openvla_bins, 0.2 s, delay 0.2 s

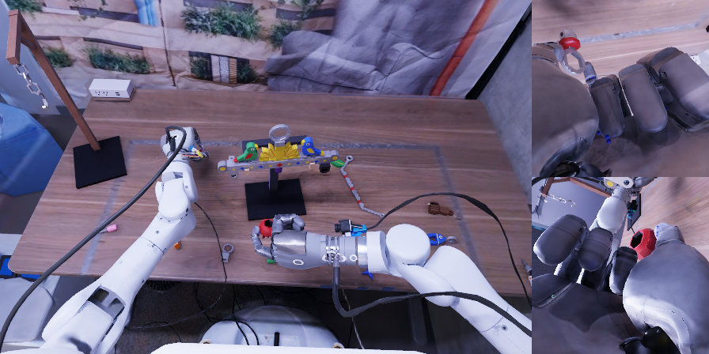R 7 107 757, -45 -52 73, 89 -21 40, 36, tips -51 -142 240, -49 -189 241, -19 -135 143, 4 -133 146, 21 -137 140. L -198 -88 1053, 5 27 96, -59 -77 25, 27, tips -80 148 216, -81 187 217, -35 141 113, -14 141 110, 7 145 107. Camera 881, 0 -58 -81

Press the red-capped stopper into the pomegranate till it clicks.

127 130 128 110 130 125 0 128 128 128 128 128 128 128 128 128 128 128 128 128 128 128 134 124 106 123 135 134 0 128 128 128 128 128 128 128 128 128 128 128 128 128 128 128
